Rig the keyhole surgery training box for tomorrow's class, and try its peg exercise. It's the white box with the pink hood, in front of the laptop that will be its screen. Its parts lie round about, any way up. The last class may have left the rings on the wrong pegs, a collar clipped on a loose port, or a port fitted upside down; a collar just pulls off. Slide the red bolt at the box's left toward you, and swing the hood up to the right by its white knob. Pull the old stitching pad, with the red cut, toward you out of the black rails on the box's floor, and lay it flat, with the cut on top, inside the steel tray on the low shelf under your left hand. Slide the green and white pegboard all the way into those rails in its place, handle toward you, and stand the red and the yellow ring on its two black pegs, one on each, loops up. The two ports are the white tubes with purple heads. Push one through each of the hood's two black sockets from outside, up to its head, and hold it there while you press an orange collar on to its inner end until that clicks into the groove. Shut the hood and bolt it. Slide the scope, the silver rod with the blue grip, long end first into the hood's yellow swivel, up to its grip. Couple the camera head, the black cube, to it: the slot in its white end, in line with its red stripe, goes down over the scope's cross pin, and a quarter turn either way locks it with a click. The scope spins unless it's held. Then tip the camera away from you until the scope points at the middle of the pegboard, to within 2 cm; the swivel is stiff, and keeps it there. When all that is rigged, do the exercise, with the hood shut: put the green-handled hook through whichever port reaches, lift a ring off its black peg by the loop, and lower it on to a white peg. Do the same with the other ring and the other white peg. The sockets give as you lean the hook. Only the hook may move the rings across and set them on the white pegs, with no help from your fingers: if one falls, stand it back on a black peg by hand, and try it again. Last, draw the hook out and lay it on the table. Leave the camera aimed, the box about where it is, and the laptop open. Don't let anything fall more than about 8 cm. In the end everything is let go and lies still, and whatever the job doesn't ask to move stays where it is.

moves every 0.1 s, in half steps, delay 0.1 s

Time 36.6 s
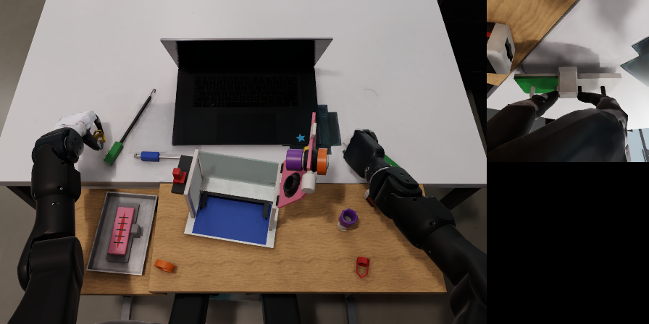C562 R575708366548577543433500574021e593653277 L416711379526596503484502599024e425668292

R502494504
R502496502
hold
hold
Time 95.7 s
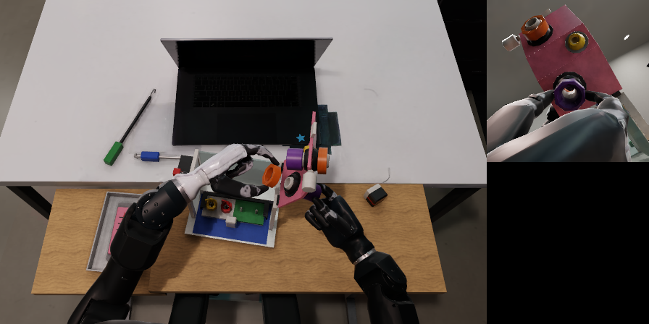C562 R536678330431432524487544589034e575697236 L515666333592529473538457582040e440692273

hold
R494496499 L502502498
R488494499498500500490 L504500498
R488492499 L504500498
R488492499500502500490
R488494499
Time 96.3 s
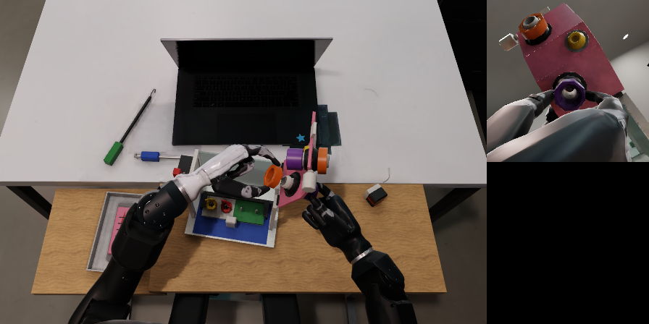C562 R535677330430433525488545588034e574697237 L515667333592529473538457582040e440692273

R488494499e510496501
R494498499e514496501
hold
hold
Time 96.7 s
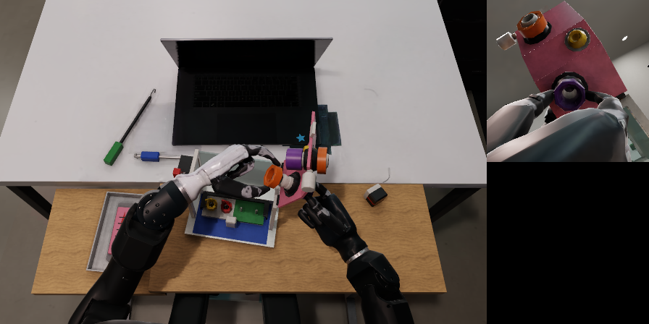C562 R533676330431432525488545589034e575697237 L515666333592529473538457582040e440692273

hold
hold
R498500498 L508504499
R498500500 L514508499500500498490
R498498500 L516510498
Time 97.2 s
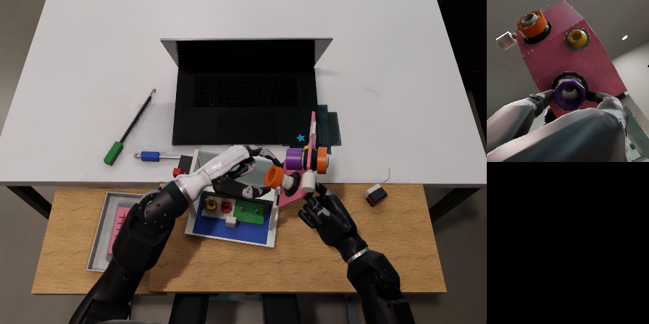C562 R533676330431433525488545589034e575696237 L516666332592529472538457582040e440692273

L514510501
L514510501
L512510499
L512508499
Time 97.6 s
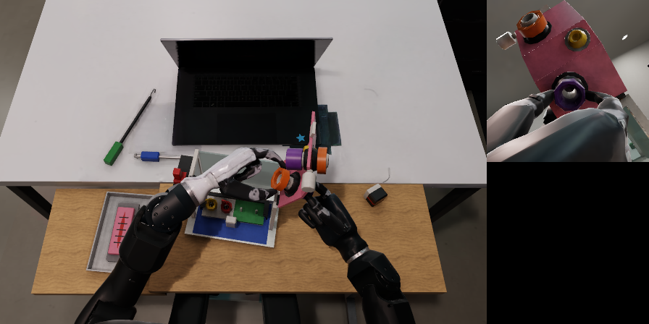C562 R533676330430433525489545589034e576696237 L519668332592528473537457582040e443693272

Re512496501 L508504499
Re512496501 L504504500
hold
hold
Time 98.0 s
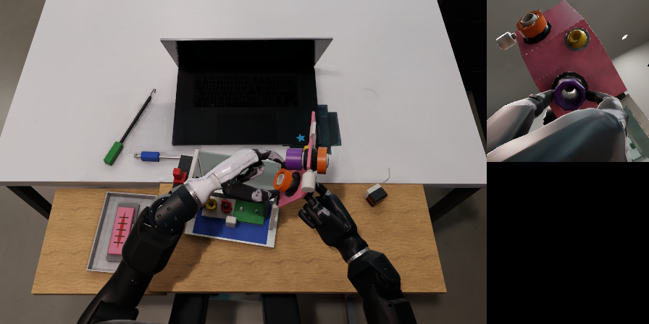C562 R533676330430433525488545588034e577696237 L520669332592528473537457582040e443693272

hold
R502500500 L506504499
L512508499
R504502500 L514510499
R504502500 L510506499
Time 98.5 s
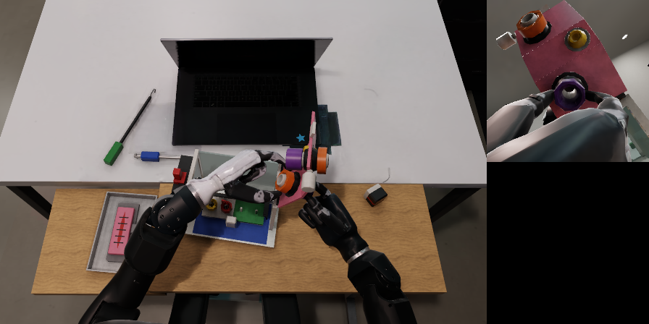C562 R533676330430433525488545589034e577696237 L521669332592528473538457582040e444693272

R504504498 L506504499
R506504497 L506504499
R504504498 L506504499
R504504498 L506504499
R504502498 L504504500
R504502498 L504504498
R504502498 L506504497
L506504499
L504502500
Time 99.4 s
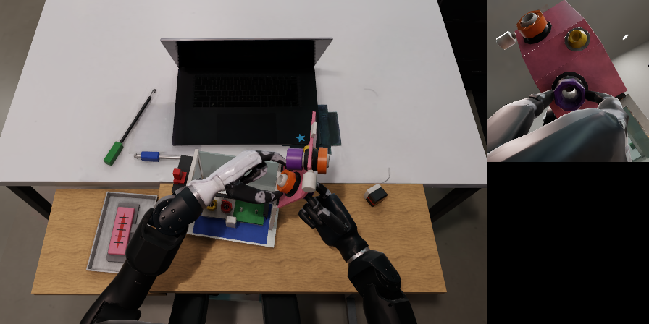C562 R533676330430433525488545589034e577696237 L521670332592528473537456582040e444693271

L504504498
L504504498
L506504497
L504502498
L504504498
L506504497
R502500500500500500523 L504502498500500500524
R502500500500500500523 L504502498500500500524
R502500500500500500518 L506502497498500500519
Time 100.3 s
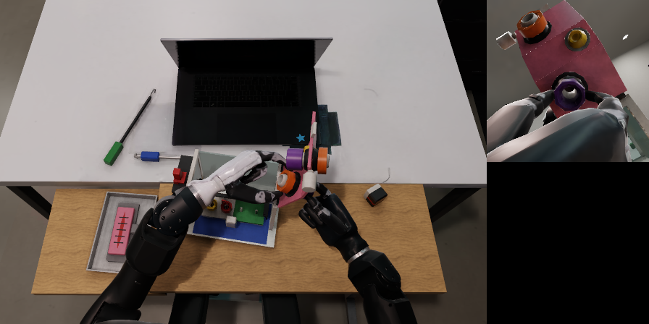C562 R533675330431432523486543589043e577696237 L522670331592528473537456582050e445693271

R503506506 L500502502498500500505
R503506506 L496500502
R502506504 L496500502
hold
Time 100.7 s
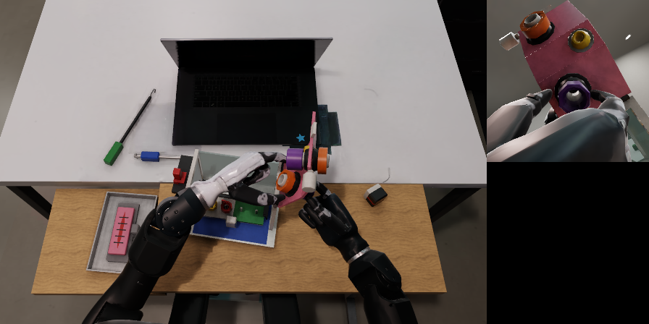C562 R533675330431432523487544589045e577696237 L523670331592528472538457582053e445693271

R491524491 L489476493
R484544480 L480454484
R511550471499504488505 L475450492495496486500
R541544470500508478505 L475460507487492473500
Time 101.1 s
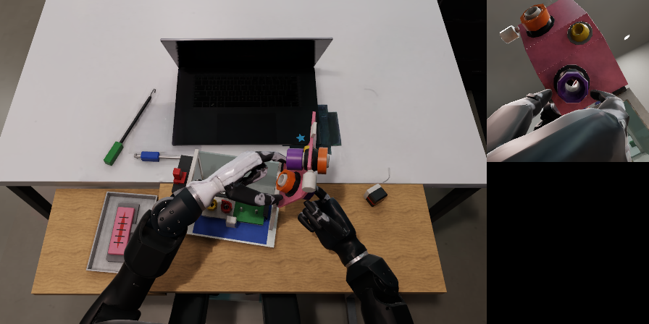C562 R532681327429434524489544589046e578696234 L520664330593525473536457583053e445694271

R542524480500506482500 L485484510488494481500
R544490494508508481505 L495482515496488480500
R542462500518508476505 L501466526501482474500
R539438506523508473506 L504466524512480477500
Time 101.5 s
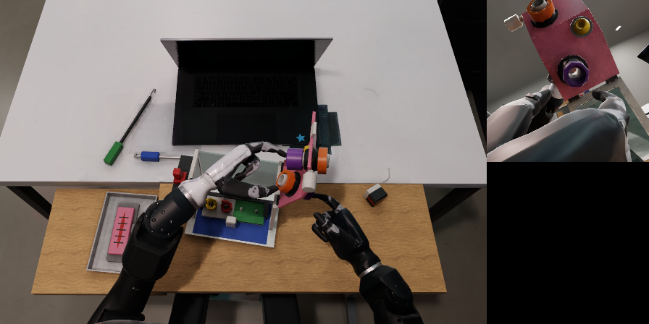C562 R539682325423442526498542591049e582695231 L518660332597512478524457587053e447695269

R535428510525508471505 L508474519521478486500
R517446508518504482500 L505488510513486493500
R509444507518502484506 L506490501516490496500
R507436507522502480506 L506488501526486497500
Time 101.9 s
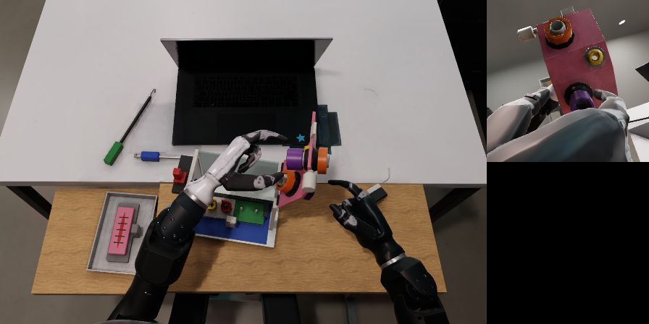C562 R545671326415452522509528595053e589691233 L519654336600504492508444582053e453696266

R503444506518500484500 L506492499520490498500
R503442508519502486500 L510494495516492498500
R499444506518504484500 L506490495520488498500
R496444504518502484500 L507488491520490498500
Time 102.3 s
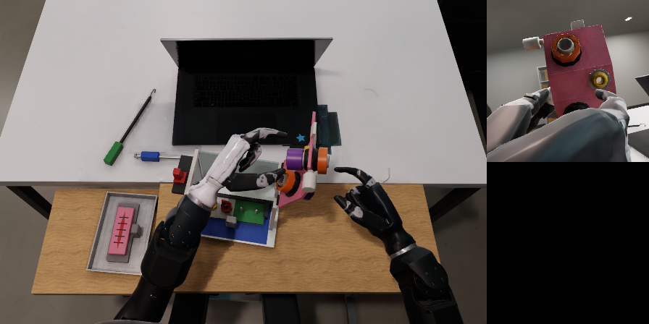C562 R545661327411458518513515598055e592688236 L519651336600503502501432573053e454697265

R498462502513500491500 L507496493510496499500
R498470502509502493500 L504500498e486500505
R494472503507502493500 Le483498508
R492470501509500493500
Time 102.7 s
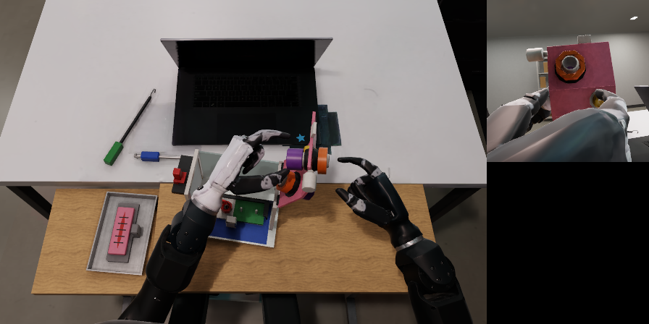C562 R545654328409462516514508599055e594686239 L521651334600502504499428570053e455697264

R494474503508500495500e495498513
R496478502506502495500e495500511
R496480502506502497500
R492480501508500497500
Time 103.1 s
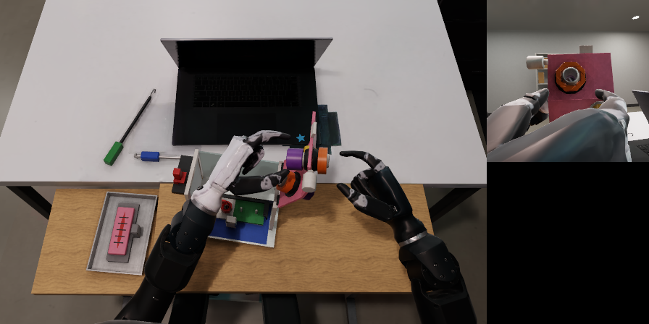C562 R545651328408464516516504599055e594685240 L520651335600502504499428569053e454697265

R494482501506500497500
R496484500
R498490500 Le488498505
R498496502 Le488498505
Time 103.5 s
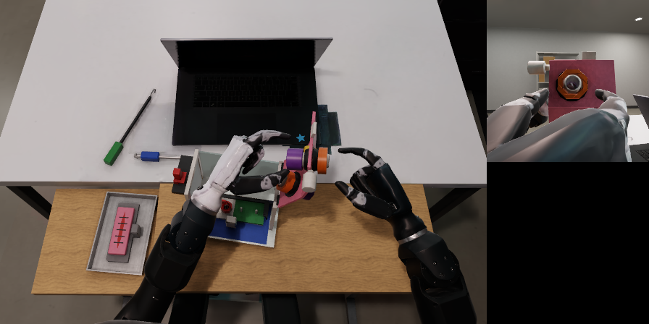C562 R544648328408465515516501599055e594685241 L520651335600502504499428570053e453697265

hold
hold
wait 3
R490496501 L505494493
R480492502 L509488489
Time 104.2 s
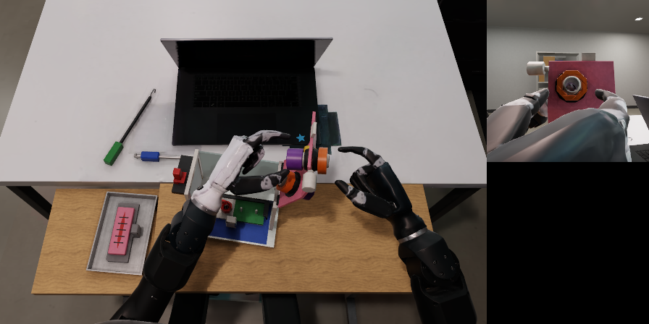C562 R544648328408465515516501599055e594685242 L521651335600502504499429570053e452697265

R476490502 L511486487
R482494502 L507490489
R486496501 L507494491
R486496501 L507494491
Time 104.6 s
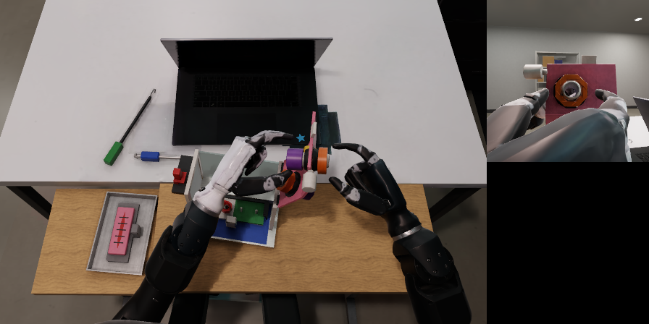C562 R541646329408465515516500599055e592685243 L521649333600502504499429570053e453697265

R482496502 L509492489
R482496502 L509492489
R482496502e503494510 L509492491
R488496499502498500460e507492505 L505494493502500500460e494498505
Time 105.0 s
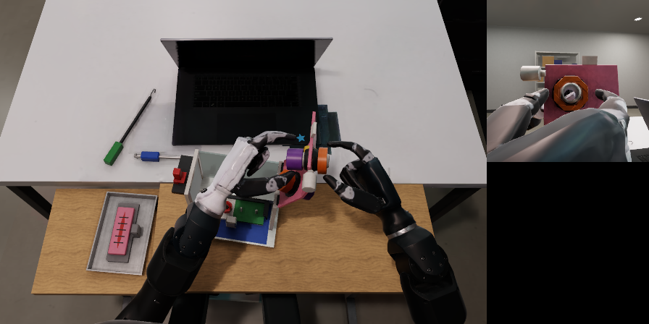C562 R538646330408465516517501599055e592685245 L523648332600502504498429570053e454697265

R492498497502498500460 L504498496502500500460e492498505
R500498498500498500465 L502500498500500500468
R500498498500498500465 L500500500500500500473
R500498498500500500465 L500500500500500500473
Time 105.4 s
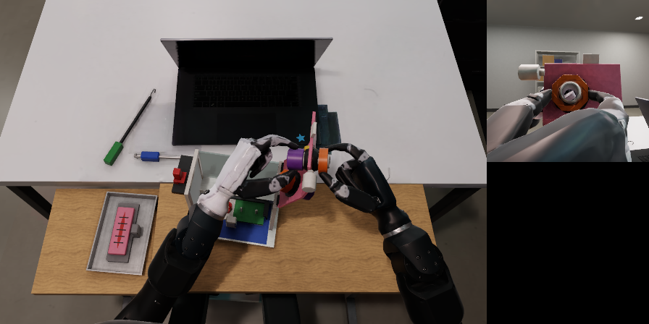C562 R537646330407466515516500599040e592685245 L524648331600502504499429570033e454696265

L500498498500500500473
hold
hold
hold
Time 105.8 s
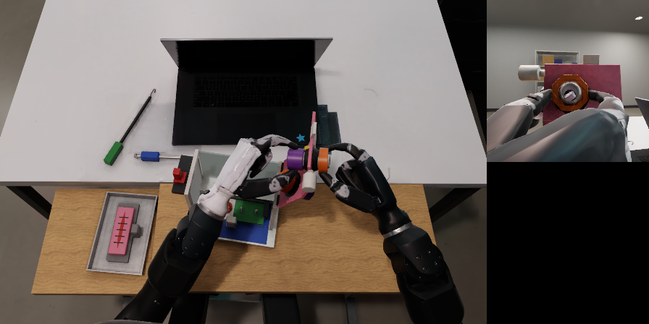C562 R537646330407466515516500599040e592684245 L524647331600502504498429570033e454696265

hold
R506500499 L492502501
R514498499 L484502502
R522496498 L486502501
R528494497 L490502503
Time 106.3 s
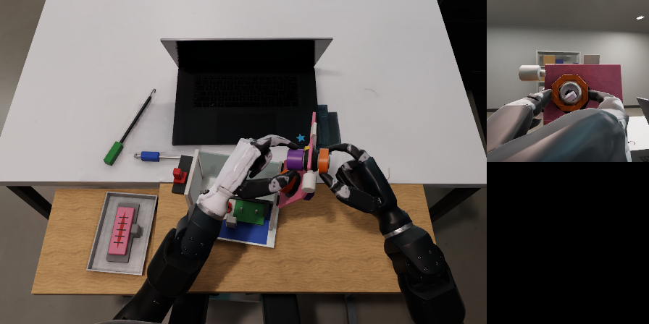C562 R537646329407466514515500599040e593684245 L523647331600502503499429570033e453696266

R524494498 L492502503
R520500498
R518502498
R520502500
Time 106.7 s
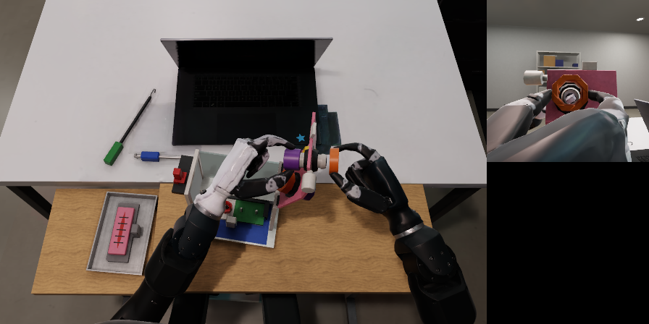C562 R541644328407466514515499599040e595683244 L522648331600502504499429570033e452697265

R520502500
R514502501
R508504501
R504504502
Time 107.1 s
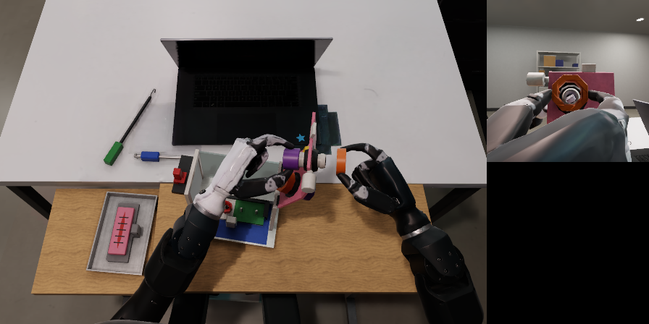C562 R543643328407466514515499599040e597682243 L522648332600502504498429570033e452697265

R504504502
R502504502
R502504502
R502504502e508494499
Re508494499
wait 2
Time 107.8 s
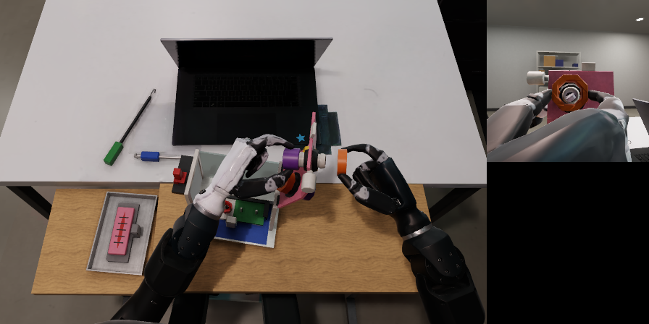C562 R544644328407466514516499599040e597682243 L522648332600502504498429570033e452697265

hold
L486502501
L470506505
L464508506
L468506505
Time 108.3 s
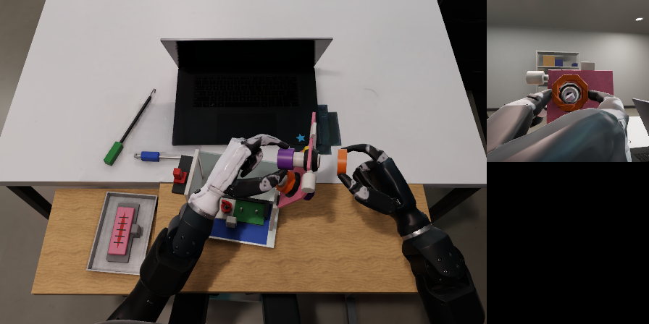C562 R544644328407466515516500599040e597681243 L519648332600501504498429570033e450697265

L474504503
L484502502
L488502501
L490502501
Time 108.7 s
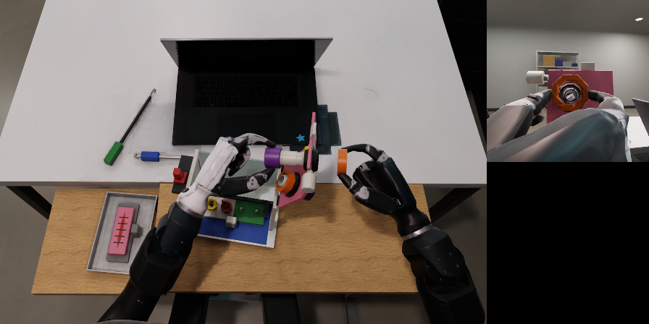C562 R544644328407466515516500599040e598681243 L514649333600502504498429570033e446697265

L486504501
L484504502
L484504502
L490502501
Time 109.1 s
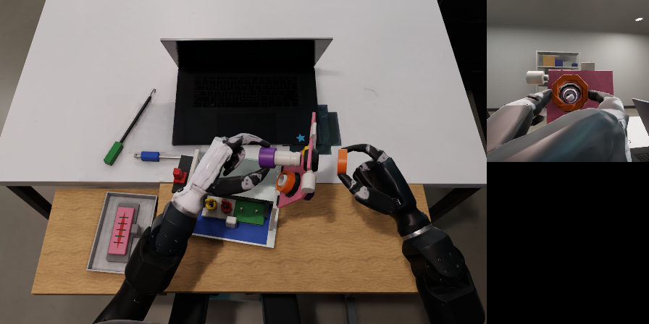C562 R544644328407466515516500599040e598681243 L512650333600501504498429570033e445697265

L496500500
hold
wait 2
L490514479507506513490
L480528462515512527490
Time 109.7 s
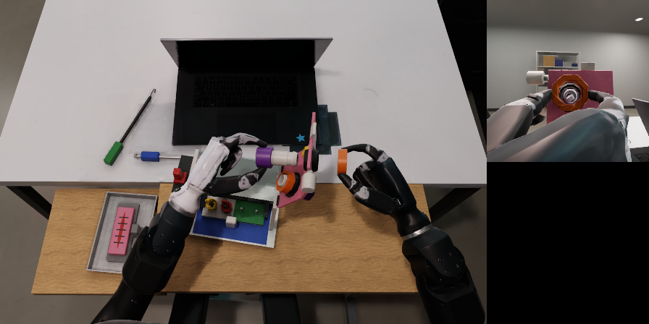C562 R544644328407466515516500599040e598681243 L511650332600504502501428569033e441697264

L479536454518514534490
L487538451516516535490
L499536450518518534490
L505536453518518534490
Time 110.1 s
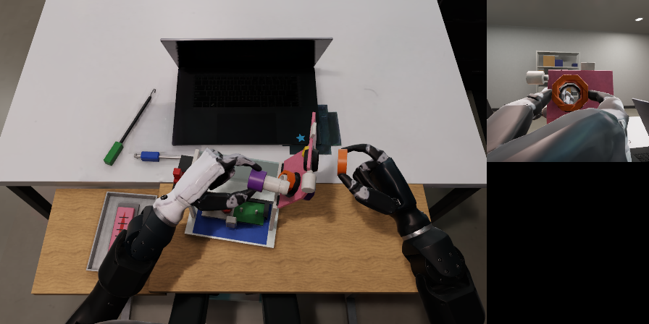C562 R544644328407466515516500599040e598681243 L508657323596526493525423559033e430696265

L512536457518516534490
L514532458518516534490
L518532462518516534490
L521532466520514534490
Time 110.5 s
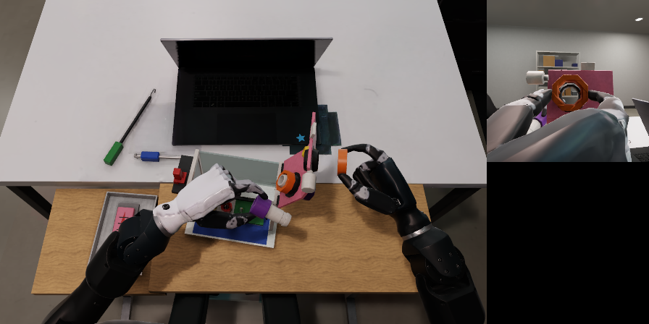C562 R544644328407466515516500599040e598681243 L510663316588546487546425548033e424693267

L523532470522514534490
L523532470522516534490e482466536
L523532473521516532490e486464540
L524534475522514534490
